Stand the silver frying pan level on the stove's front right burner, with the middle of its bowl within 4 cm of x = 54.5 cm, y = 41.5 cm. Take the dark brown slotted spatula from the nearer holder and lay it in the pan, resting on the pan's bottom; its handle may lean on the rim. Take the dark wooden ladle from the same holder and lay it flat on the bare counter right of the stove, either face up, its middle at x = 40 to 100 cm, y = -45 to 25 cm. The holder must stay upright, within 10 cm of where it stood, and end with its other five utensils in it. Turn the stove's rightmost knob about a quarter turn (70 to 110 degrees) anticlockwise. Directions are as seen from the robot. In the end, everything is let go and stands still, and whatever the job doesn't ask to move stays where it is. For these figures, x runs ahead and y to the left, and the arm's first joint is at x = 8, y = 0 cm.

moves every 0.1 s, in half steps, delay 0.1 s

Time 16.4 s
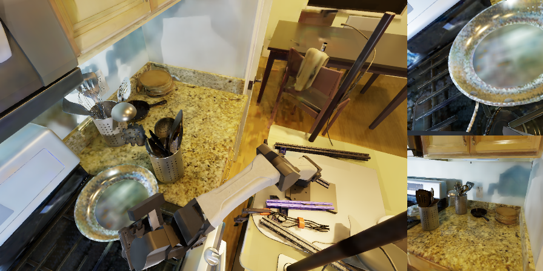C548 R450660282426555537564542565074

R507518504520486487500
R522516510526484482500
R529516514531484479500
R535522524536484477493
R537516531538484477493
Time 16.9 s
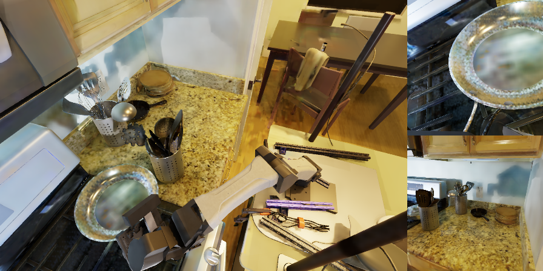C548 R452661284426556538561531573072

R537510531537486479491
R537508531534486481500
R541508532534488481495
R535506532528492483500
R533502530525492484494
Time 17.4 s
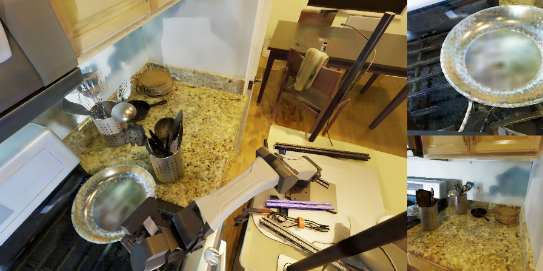C548 R455663287428555542558515580062

R533500530523492486494
R535502532525492484500
R534500534525492484500
R527494528522494488500
R523490523517496490500
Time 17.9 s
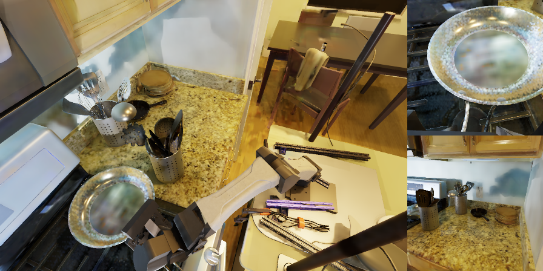C548 R459665290430555545555503583056

R518486517512496493500
R513484512507496496500
R512484510505498497500
R512484510
R510484509
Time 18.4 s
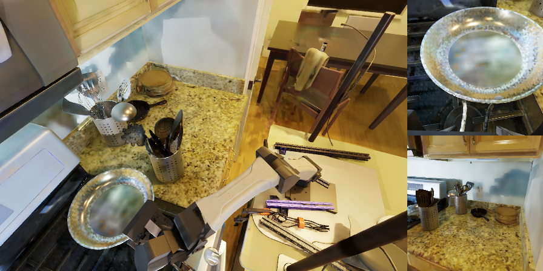C548 R460665291431556546554497584056

R509484507
R503486503
R500490500
R498496499
hold
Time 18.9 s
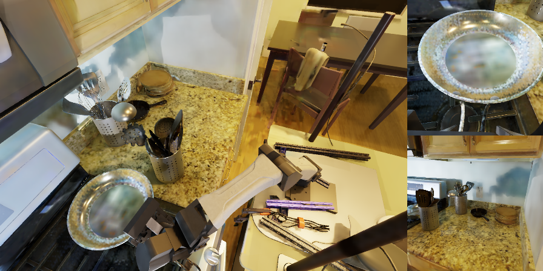C548 R461663293431555547554496584056

R499504498
R499504498
R499502498
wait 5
R502498494500506500500
R505494489500512500500
R506498485499516502500
R505516481500518500500
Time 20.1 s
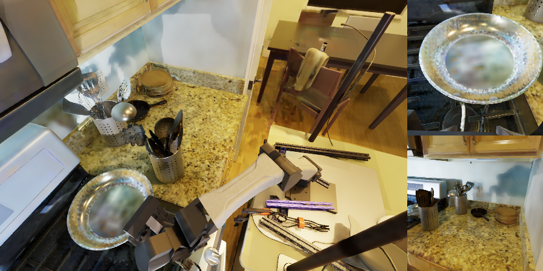C548 R461659292431554548556498583056

R513548489504516493500
R515566500508512488500
R516562509508508486500
R508548508507506490500
R501536504505504495500
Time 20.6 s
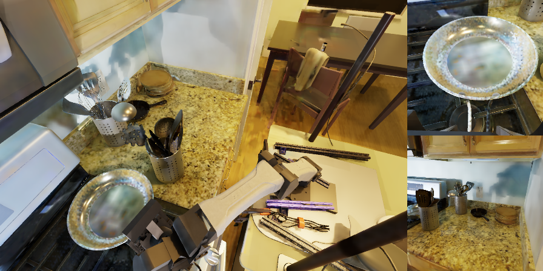C548 R462658289433554551561499580056

R498534501503504497500
R499534502504502495500
R500526500
R500510500
R498496499
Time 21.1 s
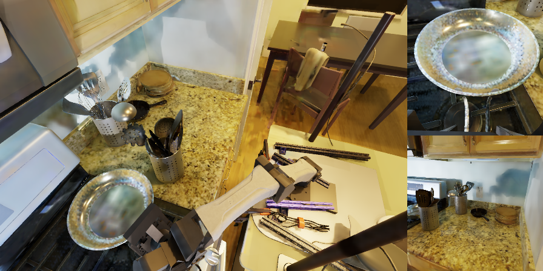C548 R463664290436555554562495578056

R497490497
R497492497
R500496500
hold
hold
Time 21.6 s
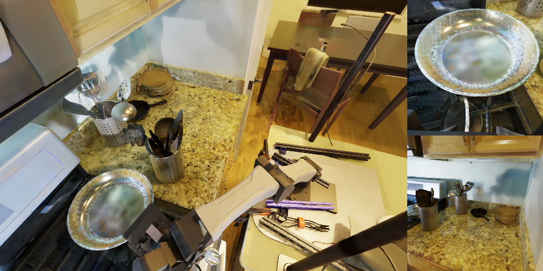C548 R463663290436555554562495578056

R500498500499500502460
R500498500499500502460
R500498500500500500460
R500498500498500499464
R500498500498500499464
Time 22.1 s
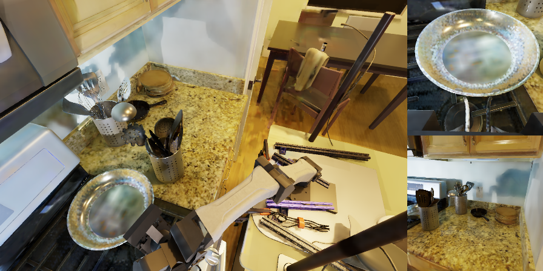C548 R463663289436554554562495578036

R500498500498500499464
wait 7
R501498498
R501498496
R501498498
R501498498
hold
hold
R501480498501500504490
R502462501504502509490
R504448507506496514490
R508432515510490517490
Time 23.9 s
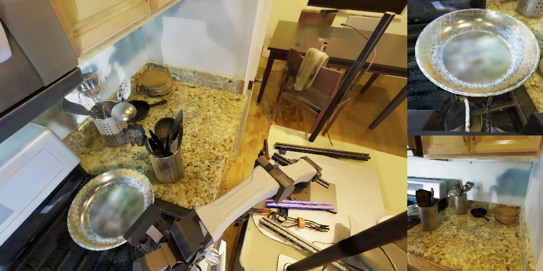C548 R463663289436555554562495578036

R516434523509474519490
R513434527507462519490
R511432528507452521490
R500432521507446521490
R492432521504442524490
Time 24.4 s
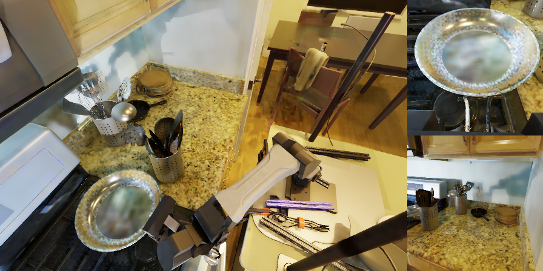C548 R473663295429556543548494587036

R491432518504440524490
R494430513503438526490
R496430507501438525490
R496430505499436527490
R497430503498436529490
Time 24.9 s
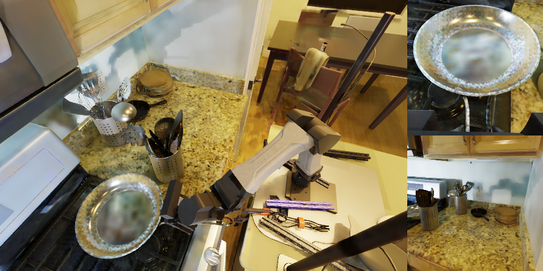C548 R479663304421558520520494598036

R500430500496436530490
R501432496496434530490
R502432494494434529490
R502430492491432531490
R505430489491430531490
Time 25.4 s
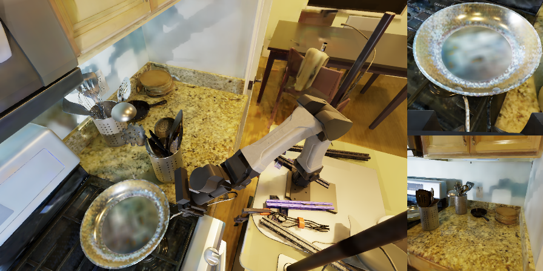C548 R485663312420560494489495599036

R508432488489430530490
R510436486489430530490
R514438487489430530490
R510452478491440526490
R506462472492452523490
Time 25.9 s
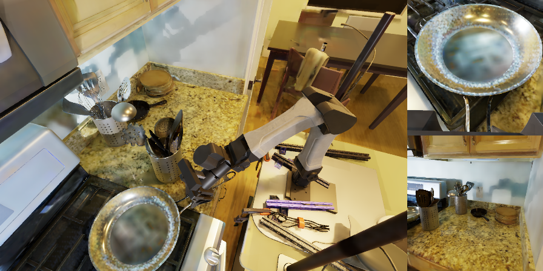C548 R489663319426559468459498591036

R500470469495464519490
R497470468493472519490
R494476471493478517490
R491482475494484515490
R487488480496488515490
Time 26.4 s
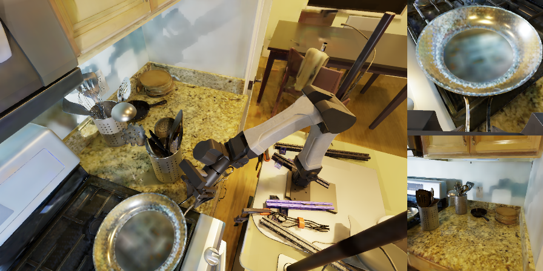C548 R491663319430558458448499585035

R486494482496488513490
R486500482499488512490
R486500482497488512490
R487498480497490512490
R487498480497490512490
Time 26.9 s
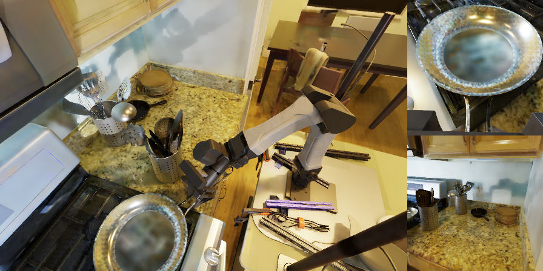C548 R491663318430558458447498585035

R487498480497490512490
R487498480497490512490
R487498480497490512490
R488496482497492512490
R490496485497494510490
R493496490498496508490
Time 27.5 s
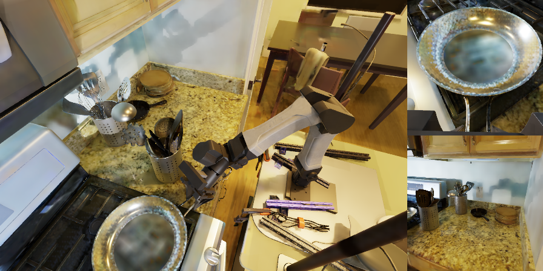C548 R490663317430556455445498583035

R495496496498498506490
R496498501
R495498503
R496498505
R496498505
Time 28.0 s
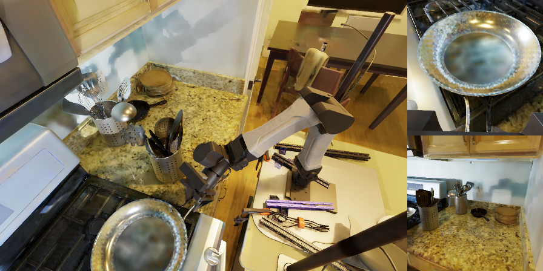C548 R490663315430554453443498582035

R496498505
R496498505
R496498505
R496498505
R496498505
R496498505502502501520
R496498505502502501520
R496498505502502501519
R503502505
R509508507504502495500
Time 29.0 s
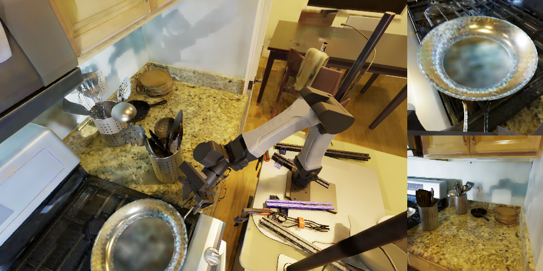C548 R488662315429551452443497582055

R509508507504502495500
R509508507502502494500
R509508507502502494500
R509508507502502494500
R509508505502502494500
R507506504
R503504503
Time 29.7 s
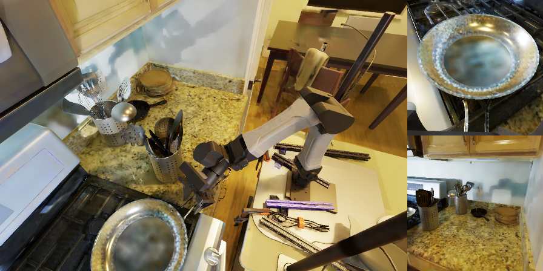C548 R489663315429552452443497582055

hold
hold
hold
hold
R506452508
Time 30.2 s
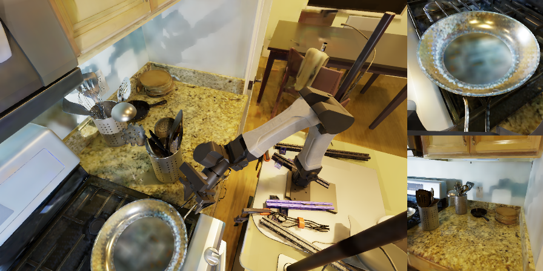C548 R490663316430553453443497582055

R515408514
R513380520498514506500
R505368526496528513500
R502404530496540515500
R504446530493550509500
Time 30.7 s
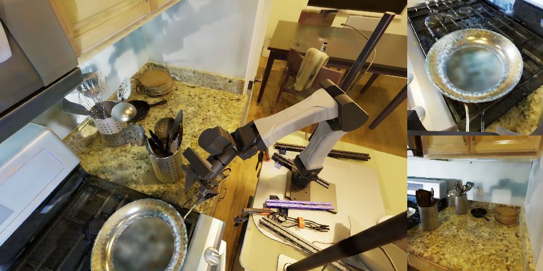C548 R491647318424550457448495585055

R500474529494554507493
R501484525492554508493
R495476526492556512500
R490462528491558518500
R486452529489558524495
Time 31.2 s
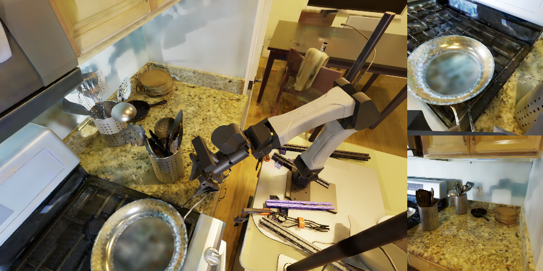C548 R493643322415548479473493596048

R488450530489558526495
R487454532489558524500
R489456532491560525500
R491454531491560525500
R489450530491558526500
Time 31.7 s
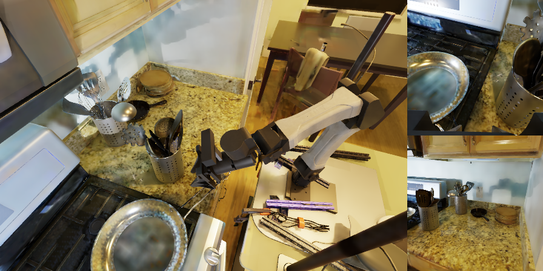C548 R492637326409539511509493599043

R489446532488558528494
R485440531488558530494
R484438529488558530495
R485446525490558528500
R489462526492558523500
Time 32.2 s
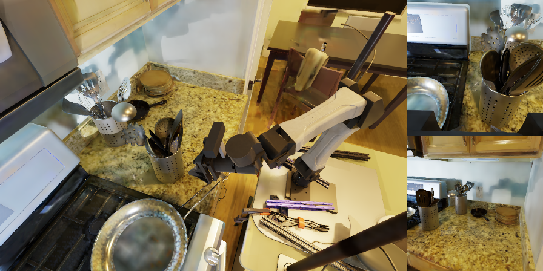C548 R491628330413528540541498591036

R494474528493558519500
R498478529494558515495
R500476529494558515495
R503478528494556515495
R505480528494556515500
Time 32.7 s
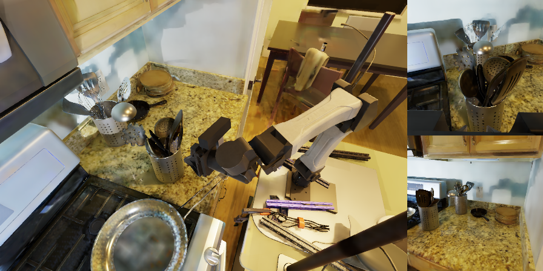C548 R488621334428520567569508572029

R506486529496556515500
R506492531496554513500
R506504531499544510500
R508516531501534504500
R508522531501526502500
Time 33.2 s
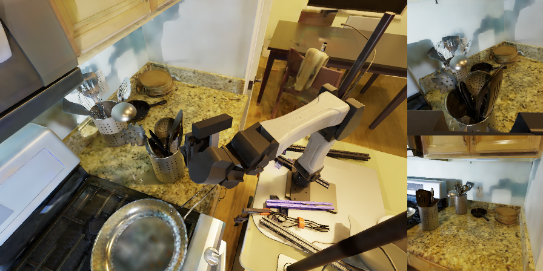C548 R486615337450516585586519547028

R503522526501520502500
R497518526499518504500
R493514525499518504500
R490514522499516504500
R494514515499512502500
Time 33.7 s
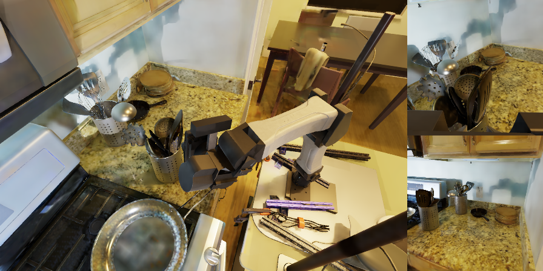C548 R486616341460516590591520537028

R499516510500508500500
R496514505
R495512503
R491512502
R489512501
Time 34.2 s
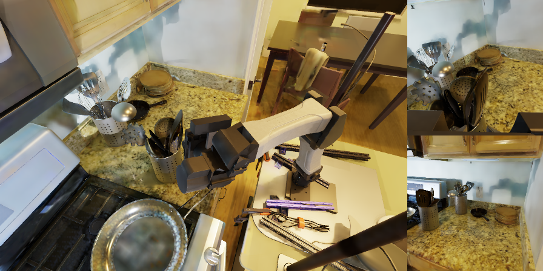C548 R487616343463515592592520534028

R491512502
R494508500
hold
hold
hold
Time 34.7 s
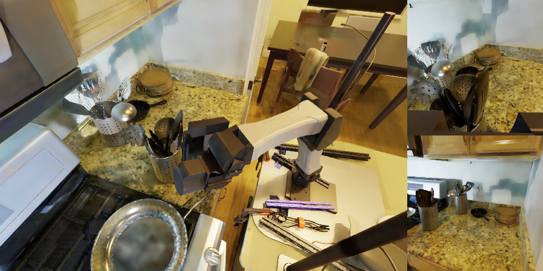C548 R486618343464515592592521533028

hold
R493502517500504500500
R486506534500510500500
R486506534498510499500
R485506533498506499500
R489506526
R488508522498500499500
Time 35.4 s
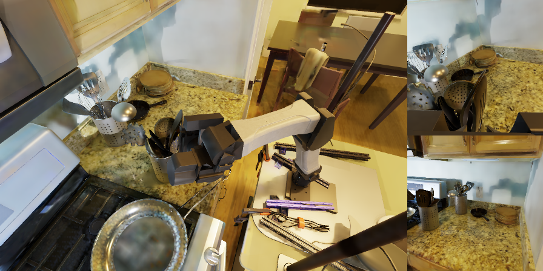C548 R483619349469515594594520527028

R492500514
R493490510496498505500
R493490509495496505500
R495492511495496505500
R496486515494498507500
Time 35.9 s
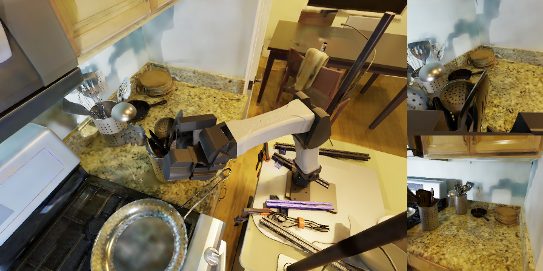C548 R481622352471514595595517527028

R496482515493496509500
R495480509493496509500
R499482502492494508500
R499480496492494508500
R502482494492494508500
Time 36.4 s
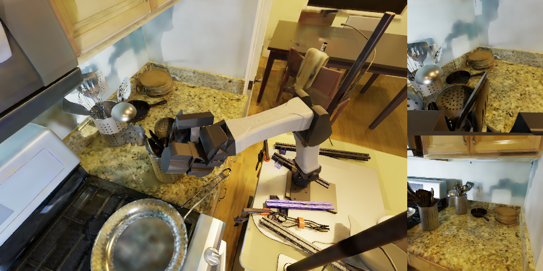C548 R480622355472514595595517526028

R504484495492494506500
R504484495492494506500
R503484497492496506500
R501490496495496505500
hold
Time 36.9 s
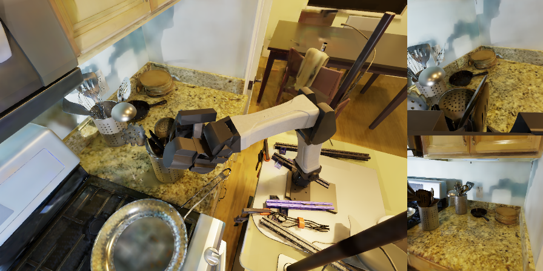C548 R481620355470516594594521527028

R498506499
R498506499
hold
hold
hold
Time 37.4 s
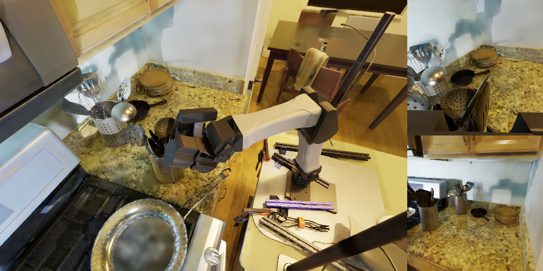C548 R480620354468517593594522528028

R500502500502502499472
R500502500502502499472
R500502500501502498485
R500502500500502500495
R499502502502502501495
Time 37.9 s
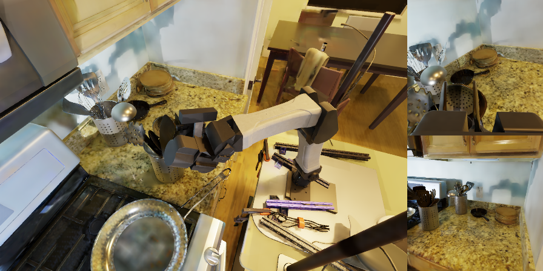C548 R481620355469517593594521528005

R498500499502502501495
hold
hold
hold
hold
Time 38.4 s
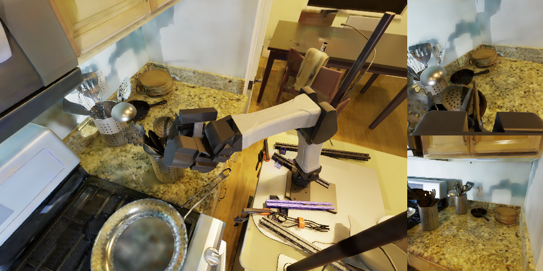C548 R481620354469517594594522527005

hold
hold
hold
R508482500
R513464497500500500495
R519448497
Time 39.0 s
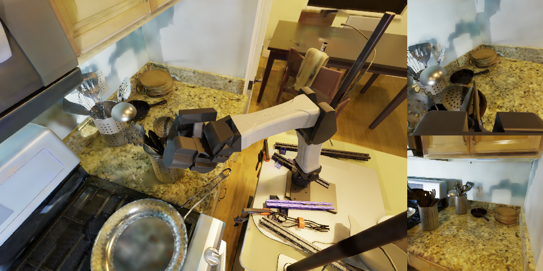C548 R481619355469517594594521527005

R523442498
R528424504
R533406509
R536390514502498499495
R536388520505498497495
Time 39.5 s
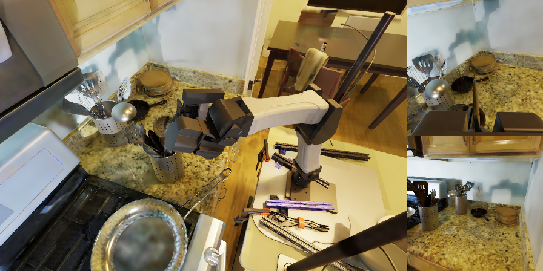C548 R484603355469516594593524526005

R539390523510498494495
R541388524514498494495
R542386526516500494495
R544382529518500495495
R533408522513500499495
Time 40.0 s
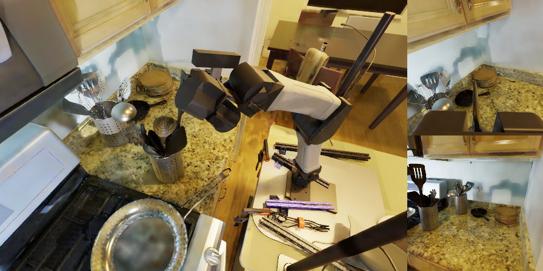C548 R489582358468511594593524529005

R522442517508500500495
R518462511
R516468511
R516470509498500508495
R516472509498500508495
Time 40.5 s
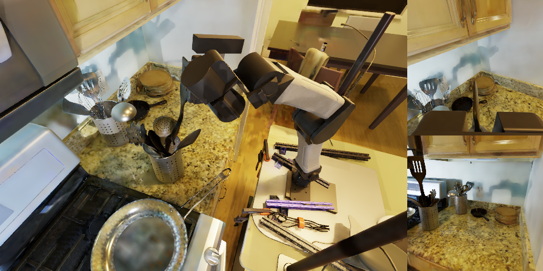C548 R490576360468507595593519530005

R516474509498500508495
R513480506498500506495
R507486504
hold
R494506498
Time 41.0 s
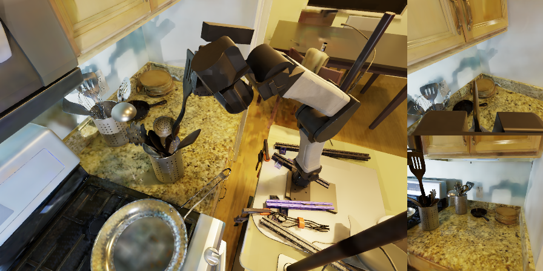C548 R493572361468506595593523530005

R492508498
R493508496
R493508496
R494508498
R494508498
R495508496
R495508496
R494508498
R517470507500486506495
R540434513501474517495
R564396518501462527495
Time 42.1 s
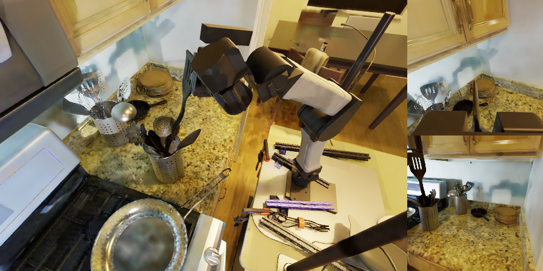C548 R493573361466506594593520532005

R576346519495454546495
R553364511496464543495
R535410485493462531495
R511458460491454516495
R497498431488446505495
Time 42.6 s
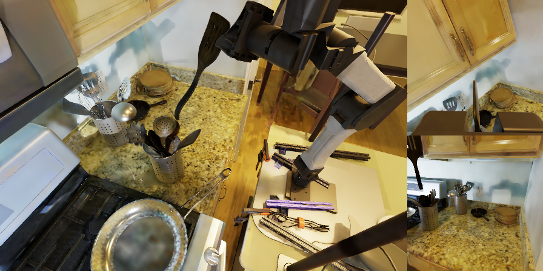C548 R507552365450499586579541546005

R507512415480444505495
R519522403474446505495
R520534398468448502495
R513536423476462497495
R498552425475468491495
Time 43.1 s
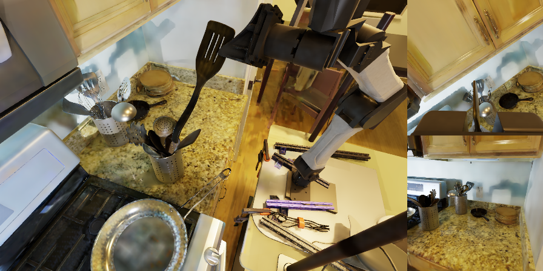C548 R508553351427505568560552561005

R488566424474472489495
R486572417473472486495
R477580419471476484495
R472584422472482482495
R464590421472484480495
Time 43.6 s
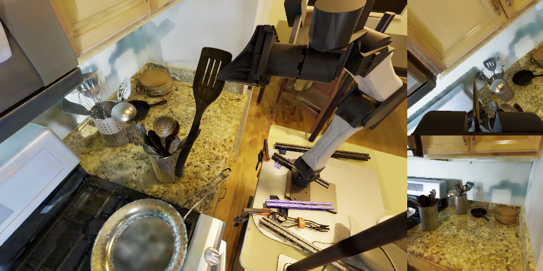C548 R507560339419516556553560560005

R472578436479488480495
R474578439479488480495
R476576437476488481495
R474578430474488482495
R479568440478488483495
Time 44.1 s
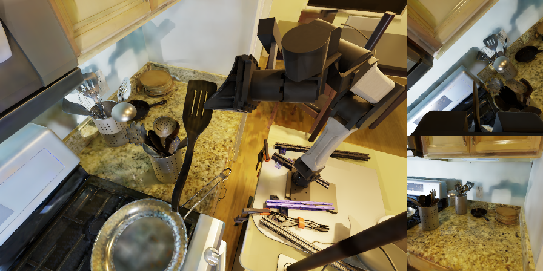C548 R500571328418529549555563555005

R478574438478488481495
R477578433477488479495
R473584426475488478495
R480574436479488480495
R480574436479488480495
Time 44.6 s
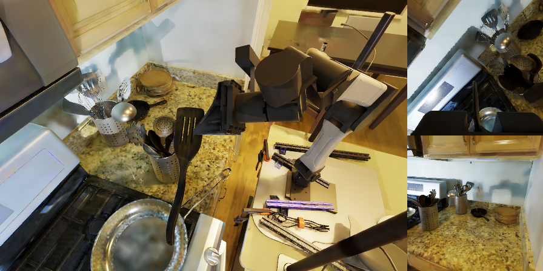C548 R495581318418541541557566549005

R481574434476488481495
R477582427472488480495
R483572435478490481495
R480572432478490481495
R476568429476488483495
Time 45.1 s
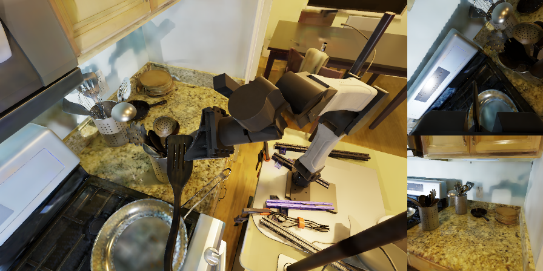C548 R490592309421552532561566544005

R474572422472488482495
R479560434475490485495
R476560431473490486495
R475556427470490488495
R469564417468488487495
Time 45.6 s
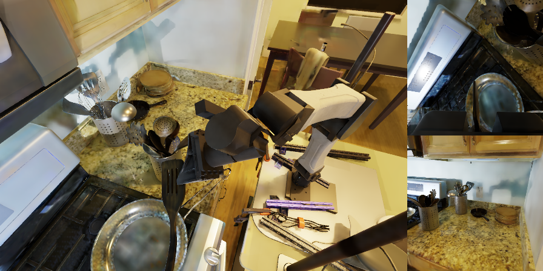C548 R486603301425562523566565538005

R474556428474490489495
R475560427474490489495
R473558424472490488495
R469564417468488487495
R474556428472490488495
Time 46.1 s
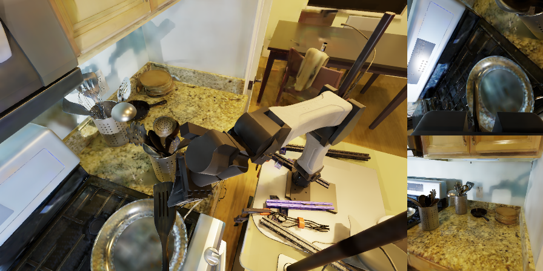C548 R480613291429569513569565532005

R473556434470490488495
R467554439468492489495
R460564437464492488495
R468556445472492488495
R462562465470494488495
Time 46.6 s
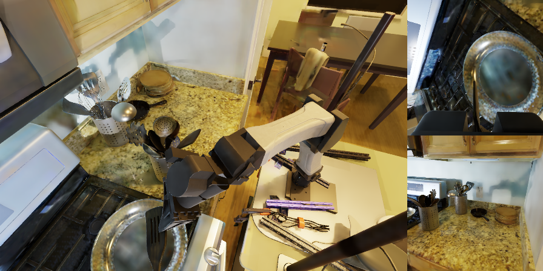C548 R475624281434575500573563527005

R456562477468496487495
R445566482464498488495
R457558484472498490495
R460564487472498488495
R461562491470496488495
